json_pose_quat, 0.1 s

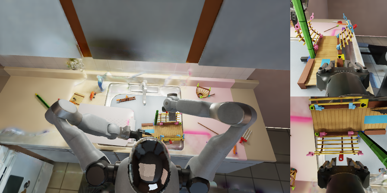R 464 -120 132, 33 1 -94, -7 100 -1, 34. L 288 -17 43, 8 -86 -50, -100 -10 0, 35. Camera -95 11 1228, 52 3 -85, 6 -100 1
{"right": {"position": [0.464, -0.120, 0.132], "rotation": [0.166, -0.035, 0.985, -0.001], "gripper": 0.034}, "left": {"position": [0.288, -0.017, 0.043], "rotation": [0.337, 0.642, -0.581, 0.371], "gripper": 0.035}}

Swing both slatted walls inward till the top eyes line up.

{"right": {"position": [0.463, -0.121, 0.132], "gripper": 0.035}, "left": {"position": [0.288, -0.017, 0.042], "rotation": [0.337, 0.641, -0.581, 0.372], "gripper": 0.037}}
